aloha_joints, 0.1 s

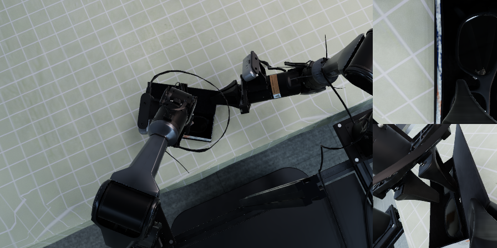R joints 35 106 -23 -41 -68 51, 211 15 69, 25 92 -30, 63 -39 -68, 2. L joints -44 90 -50 3 49 -105, 203 113 47, 7 -3 -100, 86 -51 7, 32. Camera -15 187 1172, 17 -7 -98, -40 -92 0
[-0.772, 1.569, -0.865, 0.055, 0.859, -1.833, 0.32, 0.613, 1.850, -0.396, -0.720, -1.185, 0.890, 0.02]

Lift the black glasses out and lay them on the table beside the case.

[-0.779, 1.598, -0.835, 0.048, 0.803, -1.840, 0.33, 0.613, 1.850, -0.396, -0.720, -1.185, 0.890, 0.00]
